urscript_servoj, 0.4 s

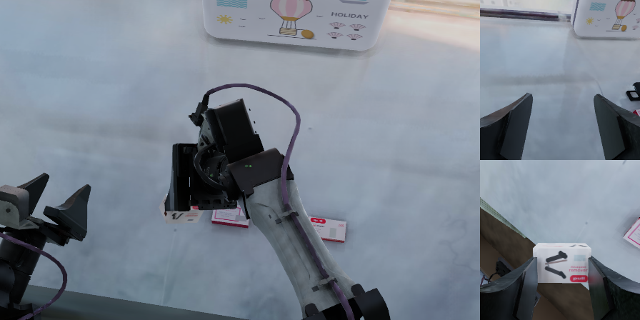R joints 31 119 100 -41 -27 21, 363 97 127, 15 62 -77, 35 -76 -55, 51. L joints 24 71 14 60 32 -8, 343 280 176, 99 -13 4, -14 -98 12, 70. Camera 47 -45 1033, 41 7 -91, 16 -99 0
servoj([0.5427, 2.0696, 1.7378, -0.7073, -0.4741, 0.3675]) # right
rq_move(104) # right
servoj([0.4177, 1.2373, 0.2377, 1.0475, 0.5516, -0.1479]) # left
rq_move(50) # left

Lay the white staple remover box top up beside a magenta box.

servoj([0.6426, 2.0252, 1.6376, -0.5315, -0.0737, 0.4912]) # right
rq_move(224) # right
servoj([0.5377, 1.2960, 0.2605, 1.0596, 0.5551, -0.1482]) # left
rq_move(49) # left
